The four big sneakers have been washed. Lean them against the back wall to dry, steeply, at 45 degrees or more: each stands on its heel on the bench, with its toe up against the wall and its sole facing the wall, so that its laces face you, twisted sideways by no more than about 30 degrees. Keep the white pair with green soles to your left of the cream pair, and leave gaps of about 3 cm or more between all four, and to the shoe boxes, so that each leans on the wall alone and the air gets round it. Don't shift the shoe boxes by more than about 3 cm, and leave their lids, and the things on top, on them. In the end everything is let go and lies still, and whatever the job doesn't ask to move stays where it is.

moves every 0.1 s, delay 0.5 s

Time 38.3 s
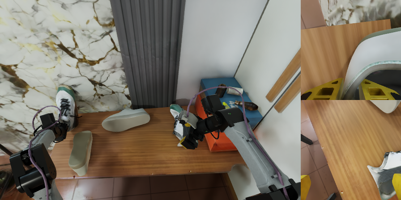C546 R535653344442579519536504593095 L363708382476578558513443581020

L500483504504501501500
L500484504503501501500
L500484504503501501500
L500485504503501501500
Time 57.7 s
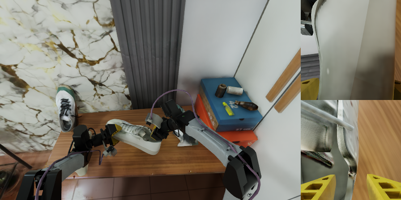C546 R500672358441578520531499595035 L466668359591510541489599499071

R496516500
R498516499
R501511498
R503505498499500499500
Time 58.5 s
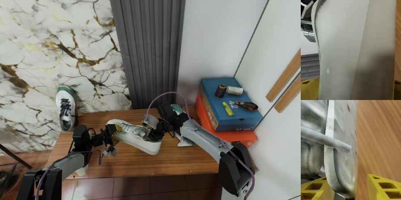C546 R496677360440577522531497595035 L466669359591510541489599499071

R504505497500499499482
R504505497
R504504497
R504503496
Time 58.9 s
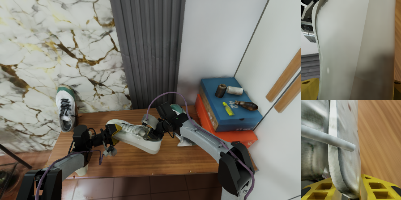C546 R495677360440577522532498595019 L466669359591510541489599499071

R504502496
R503502495 L500498499
R503501495 L500498499
R503501495 L500498499
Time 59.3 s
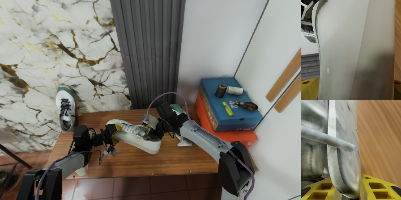C546 R495678361440577522533498594019 L466669359591511541489599499071

R503501496 L501498499
R502501497 L500498499
R501501497 L500498499
R501501498 L499498499
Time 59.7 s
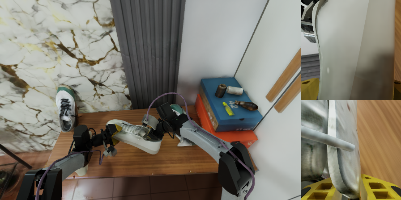C546 R495678360440576523533498594019 L466669359591511541488599499071

R501501498 L499498500
R501501498 L499498500
L499498500
R498496501501499501490 L498501500498499500490
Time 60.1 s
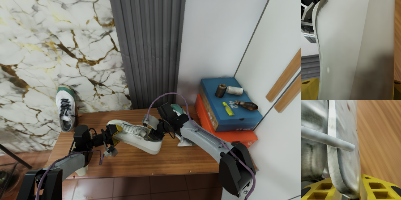C546 R496678360440577523533498595019 L467669359591511540488599499071

R496491502502499503490 L498505501497498500490
R494486503504498504490 L498508501496498501490
R492481504505498506490 L498511501495498501490
R493482503504498505490 L498511501495498501524
R493482503504498505490 L498511501495498501524
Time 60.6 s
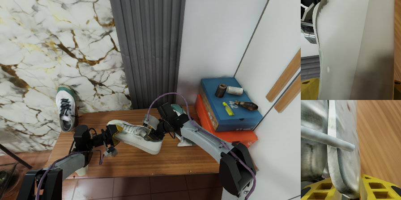C546 R496678360440577522532497595019 L467669358591511539489599499071

R493483503504498505490 L498510501495498501520
R489481503503500507483 L498511502498497502500
R488480503502501508483 L497510502499497503500
R488481503502501508483 L498509502499497503500
R489481503502501507490 L492508500499498502500
R489481504503501507490 L487506496
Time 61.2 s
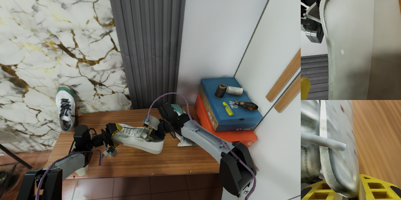C546 R497678360441578522530496595017 L467669358592511539490599497094

R489481505503500507490 L480504491498499501500
R492481507503501507490 L477503486496500500500
R494481514507507507490 L476501481491500498500
R496483517509512507490 L477502480487500496500
